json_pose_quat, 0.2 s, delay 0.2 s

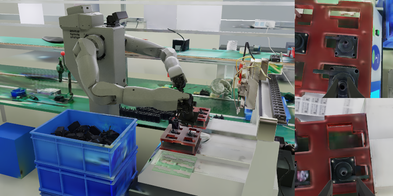R 703 -290 331, 4 50 -87, 100 -7 1, 28. L 602 -214 342, 7 -57 -82, -100 -9 -2, 11. Camera 972 -1714 1017, -33 88 -34, 94 35 0
{"right": {"position": [0.703, -0.290, 0.331], "rotation": [0.171, -0.705, -0.661, -0.192], "gripper": 0.028}, "left": {"position": [0.602, -0.214, 0.342], "rotation": [0.196, 0.702, -0.645, 0.229], "gripper": 0.011}}

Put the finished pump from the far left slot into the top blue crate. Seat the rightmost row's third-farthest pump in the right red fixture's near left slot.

{"left": {"position": [0.601, -0.215, 0.332], "rotation": [0.198, 0.701, -0.646, 0.229], "gripper": 0.000}}
